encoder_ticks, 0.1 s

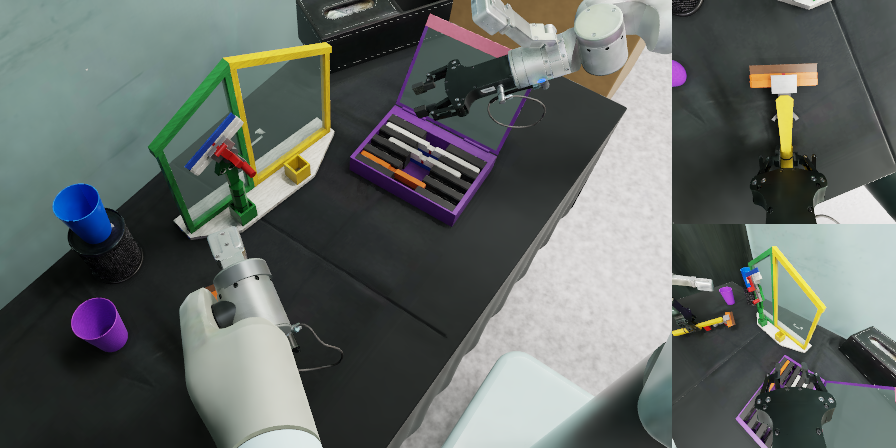R joints 47 69 -66 -114 67 18 -6, 500 -152 184, 71 52 -48, 62 -78 7, 38. L joints -84 49 107 -83 -103 59 13, 450 281 42, 10 -5 -99, -43 -90 1, 22. Camera 213 419 840, 33 -40 -86, -78 -63 0
2584,2838,1298,757,2809,2256,1980,38,1093,2610,3268,1102,878,2714,2198,22

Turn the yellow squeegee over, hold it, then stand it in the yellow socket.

2593,2813,1277,768,2695,2228,1998,40,1068,2664,3240,1022,822,2680,2267,0
